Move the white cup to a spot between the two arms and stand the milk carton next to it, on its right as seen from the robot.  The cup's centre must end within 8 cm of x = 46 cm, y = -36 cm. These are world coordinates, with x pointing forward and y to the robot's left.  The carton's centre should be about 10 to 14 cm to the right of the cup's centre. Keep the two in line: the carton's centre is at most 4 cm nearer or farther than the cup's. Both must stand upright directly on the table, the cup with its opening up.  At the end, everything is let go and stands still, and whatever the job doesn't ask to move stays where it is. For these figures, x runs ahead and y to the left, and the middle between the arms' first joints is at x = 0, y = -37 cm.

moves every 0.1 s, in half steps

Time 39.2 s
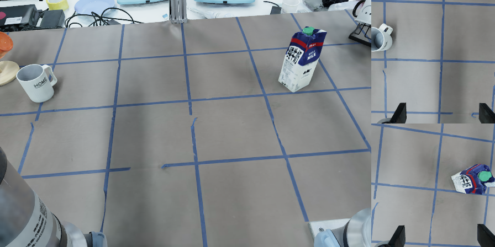C550 R552582414507599512598490520088 L432581406502600503599498511087

R505504503 L487510503501498502493
R509508508498496501500 L477522506504496502493
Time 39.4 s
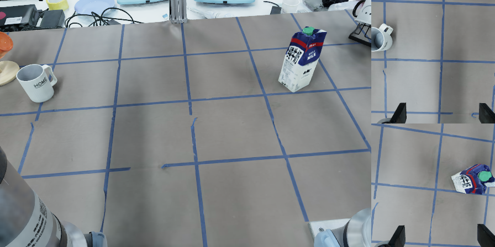C550 R552582414507599512597490520088 L432581406502600503599498511087

R522522518498492501500 L442552517508492504486
R535534526496488501500 L411580524514488504486
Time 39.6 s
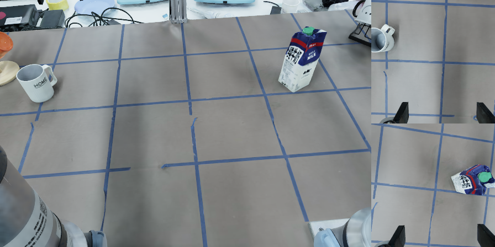C550 R553583414507599512597491521088 L430583407501600504599498512083

R553554539494482502500 L382606533518484506484
R568568550491478502500 L360624538522480508486
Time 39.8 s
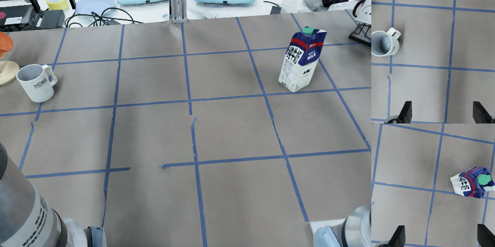C550 R556586417506599511596491525088 L423590409500600508599499516074

R581580560490474503500 L345636542525478508485
R589586564488472505500 L338644543525476508487
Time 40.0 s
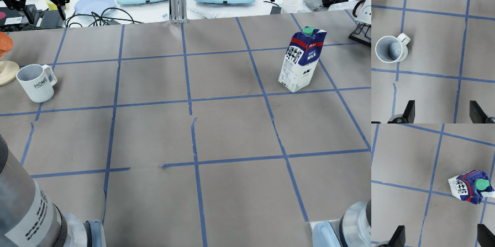C550 R559589419505599510596492529088 L416596411498599511598499519069

R593590568488470505500 L333648543525476508485
R596592569488470505500 L333650543525476508487
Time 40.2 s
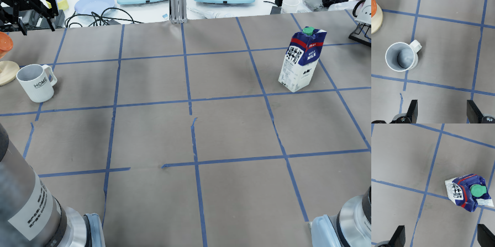C550 R566596424504600507593494536088 L403606415495598518597500525062

R596594569488470505500 L333652543525476508484
R596592569488470505500 L333652543526476510486
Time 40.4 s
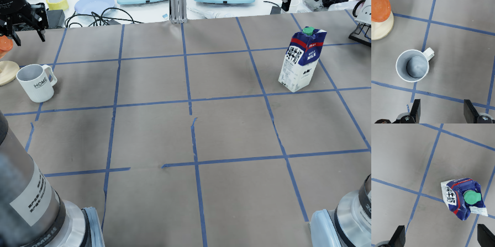C550 R572601428502600504591496542088 L393616418493597523595500530055

R586584563491472505500 L339646540523476509489
R578574557493476504500 L343640539523478509492
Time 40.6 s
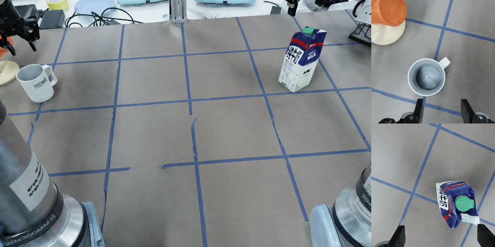C550 R577607432501600502588498548088 L383625420490596527594500535048

R561556545495480504500 L372616531519482507500
R547542534497486503500 L398592525515486506500
